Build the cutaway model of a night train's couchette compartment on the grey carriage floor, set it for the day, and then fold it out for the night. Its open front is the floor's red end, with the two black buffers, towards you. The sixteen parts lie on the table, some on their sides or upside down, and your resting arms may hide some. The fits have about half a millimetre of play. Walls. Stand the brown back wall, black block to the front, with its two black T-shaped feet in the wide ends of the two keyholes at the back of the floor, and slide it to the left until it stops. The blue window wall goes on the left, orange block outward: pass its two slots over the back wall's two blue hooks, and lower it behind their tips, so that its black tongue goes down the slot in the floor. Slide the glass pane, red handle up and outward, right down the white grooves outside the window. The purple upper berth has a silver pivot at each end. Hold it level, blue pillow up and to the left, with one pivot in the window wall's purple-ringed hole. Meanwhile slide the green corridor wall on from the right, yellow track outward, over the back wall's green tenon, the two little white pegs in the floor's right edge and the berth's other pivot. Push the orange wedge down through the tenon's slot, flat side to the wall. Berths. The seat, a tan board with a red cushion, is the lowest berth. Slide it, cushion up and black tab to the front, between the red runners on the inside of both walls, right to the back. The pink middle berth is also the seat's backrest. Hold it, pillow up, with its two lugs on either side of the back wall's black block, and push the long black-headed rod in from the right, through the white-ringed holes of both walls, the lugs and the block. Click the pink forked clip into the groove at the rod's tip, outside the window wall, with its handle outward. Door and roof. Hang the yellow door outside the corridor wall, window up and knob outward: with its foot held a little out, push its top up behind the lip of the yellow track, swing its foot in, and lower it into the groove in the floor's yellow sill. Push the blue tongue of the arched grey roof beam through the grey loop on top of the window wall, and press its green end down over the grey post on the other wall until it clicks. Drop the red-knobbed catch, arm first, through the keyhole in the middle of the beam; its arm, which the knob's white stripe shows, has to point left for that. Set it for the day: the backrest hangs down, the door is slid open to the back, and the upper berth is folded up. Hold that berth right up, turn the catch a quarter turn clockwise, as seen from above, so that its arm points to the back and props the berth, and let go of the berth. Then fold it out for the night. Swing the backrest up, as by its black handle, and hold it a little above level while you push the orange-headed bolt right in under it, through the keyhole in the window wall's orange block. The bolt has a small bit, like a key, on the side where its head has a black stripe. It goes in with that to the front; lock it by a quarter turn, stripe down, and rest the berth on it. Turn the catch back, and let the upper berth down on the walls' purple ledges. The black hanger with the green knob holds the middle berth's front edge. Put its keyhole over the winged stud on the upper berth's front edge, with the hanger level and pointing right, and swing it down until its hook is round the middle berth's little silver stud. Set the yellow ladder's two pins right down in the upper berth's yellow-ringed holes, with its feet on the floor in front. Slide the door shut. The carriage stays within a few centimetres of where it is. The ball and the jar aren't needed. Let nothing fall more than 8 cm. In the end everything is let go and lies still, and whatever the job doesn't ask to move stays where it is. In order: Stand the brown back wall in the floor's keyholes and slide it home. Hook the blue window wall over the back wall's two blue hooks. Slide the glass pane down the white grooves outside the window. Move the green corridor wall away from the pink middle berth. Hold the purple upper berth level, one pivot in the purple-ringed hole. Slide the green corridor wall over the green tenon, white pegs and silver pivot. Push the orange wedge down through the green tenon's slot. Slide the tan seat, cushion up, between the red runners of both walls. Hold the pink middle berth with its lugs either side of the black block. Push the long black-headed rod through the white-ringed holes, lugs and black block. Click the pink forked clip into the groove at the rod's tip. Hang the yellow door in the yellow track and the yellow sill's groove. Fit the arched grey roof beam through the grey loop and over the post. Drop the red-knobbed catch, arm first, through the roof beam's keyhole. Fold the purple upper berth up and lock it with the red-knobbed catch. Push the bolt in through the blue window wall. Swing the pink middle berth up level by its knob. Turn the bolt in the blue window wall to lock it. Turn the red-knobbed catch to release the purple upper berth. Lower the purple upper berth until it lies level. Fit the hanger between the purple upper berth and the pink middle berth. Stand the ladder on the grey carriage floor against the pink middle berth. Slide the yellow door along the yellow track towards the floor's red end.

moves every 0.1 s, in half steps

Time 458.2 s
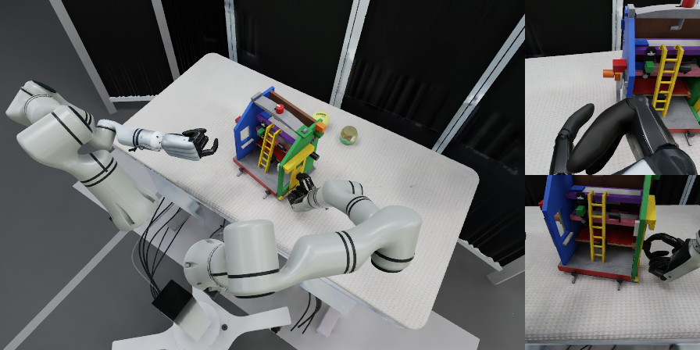C556 R529723399499500600499600500018e557639308 L460693416564541565572500430044e360645403

R491500491
R491500491
R491498491
R491498491
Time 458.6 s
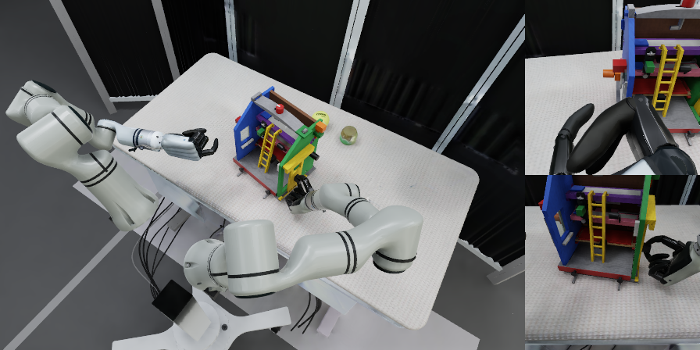C556 R527723398499500600499600500018e558638308 L460693415564541565572500430044e360645403

R491498491
R491500491
R491500491
R489498491
